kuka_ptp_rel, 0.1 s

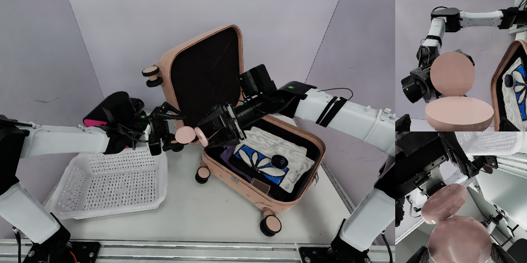R joints 45 97 94 -40 -58 86, 197 -8 336, -33 88 -34, -43 -46 -78, 57. L joints -34 92 54 47 68 79, 235 53 320, -22 -97 6, -5 -5 -100, 84. Camera -174 15 670, 75 0 -66, 1 -100 2

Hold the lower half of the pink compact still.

R: PTP_REL {A1 -0.07, A2 -0.14, A3 -0.26, A4 0.38, A5 -0.01, A6 0.31}
R: GRIP(50.3)
L: PTP_REL {A1 -0.11, A2 -0.32, A3 -0.30, A4 -0.17, A5 -0.52, A6 0.10}
L: GRIP(85.8)
